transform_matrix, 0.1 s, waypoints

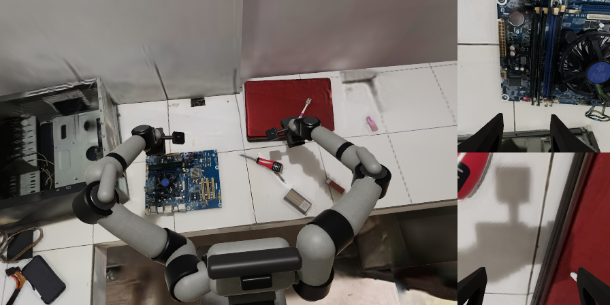R 495 -236 123, 8 4 -100, 98 17 8, 70. L 466 281 171, 0 0 -100, -100 -3 0, 35. Camera -33 45 1291, 38 -2 -92, -9 -100 -1
right matrix: -0.176 0.981 0.077 0.495 0.984 0.173 0.035 -0.236 0.021 0.082 -0.996 0.123; gripper: 0.070
left matrix: 0.033 -0.999 0.004 0.466 -0.999 -0.033 0.001 0.281 0.000 -0.004 -1.000 0.171; gripper: 0.035

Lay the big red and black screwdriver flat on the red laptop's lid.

right matrix: -0.038 0.995 0.088 0.472 0.993 0.028 0.112 -0.224 0.110 0.092 -0.990 0.115; gripper: 0.072
left matrix: 0.035 -0.999 -0.005 0.466 -0.999 -0.035 0.002 0.281 -0.002 0.005 -1.000 0.172; gripper: 0.036
